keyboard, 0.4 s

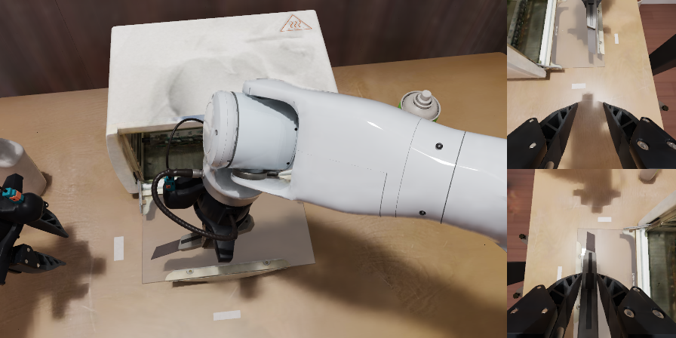R -63 631 268, -28 96 -5, -12 2 99, 23. L -286 632 247, 41 91 5, 11 0 -99, 43. Camera 745, 0 86 51, 100 0 0

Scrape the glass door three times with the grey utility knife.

R> d56 r1 w6 l1 x23
